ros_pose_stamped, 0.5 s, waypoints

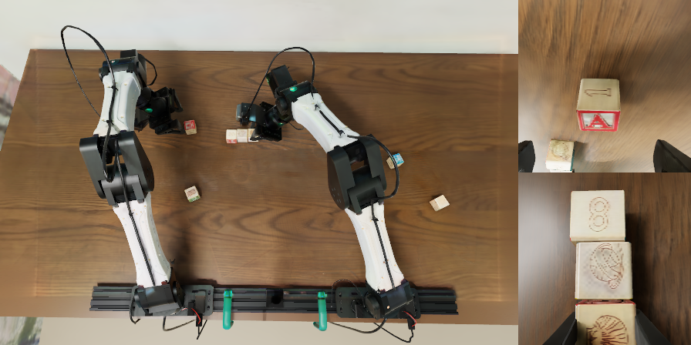R 455 57 28, -3 57 -82, 100 1 -3, 30. L 475 266 67, 5 -42 -91, 98 17 -3, 69. Camera 27 37 896, 33 1 -94, 1 -100 0
right_pose: {position: {x: 0.4554, y: 0.0574, z: 0.0285}, orientation: {x: -0.673, y: -0.675, z: -0.202, w: 0.223}}
right_gripper: {position: 0.0296}
left_pose: {position: {x: 0.4752, y: 0.2657, z: 0.0668}, orientation: {x: 0.625, y: 0.750, z: -0.149, w: 0.158}}
left_gripper: {position: 0.0689}

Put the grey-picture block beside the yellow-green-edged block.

right_pose: {position: {x: 0.4541, y: 0.0581, z: 0.0215}, orientation: {x: -0.674, y: -0.675, z: -0.199, w: 0.223}}
right_gripper: {position: 0.0000}
left_pose: {position: {x: 0.4778, y: 0.2591, z: 0.0471}, orientation: {x: 0.637, y: 0.740, z: -0.151, w: 0.156}}
left_gripper: {position: 0.0700}
